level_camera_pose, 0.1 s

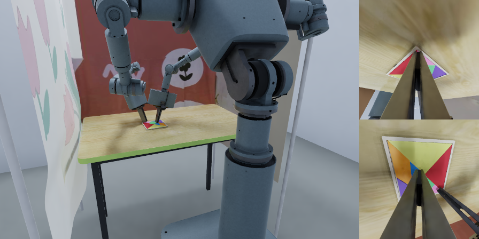R -134 421 1215, -25 96 -11, -90 -27 -35, 0. L -213 426 1238, 32 94 -13, 39 -1 92, 0. Camera 448, 0 32 95, 100 0 0
R467605554475596489410473465000 L447607559532594487539499592000

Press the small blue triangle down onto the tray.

R466605554
